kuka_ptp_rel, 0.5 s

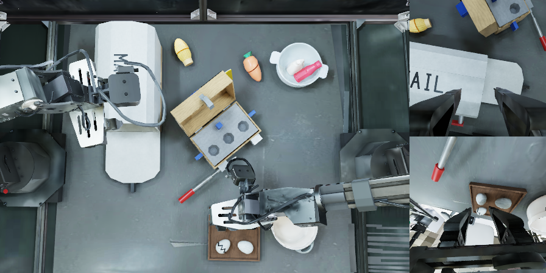R joints 11 10 28 24 32 84, -142 -61 66, -29 30 -91, -4 -95 -30, 41. L joints 23 -19 22 -4 70 13, 113 177 239, 4 -29 -96, -98 -18 1, 41. Camera -8 0 851, 11 -1 -99, 0 -100 1

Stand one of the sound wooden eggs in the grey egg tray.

R: PTP_REL {A1 -0.21, A2 2.81, A3 0.19, A4 2.26, A5 -2.64, A6 -2.81}
R: GRIP(41.4)
L: GRIP(42.0)
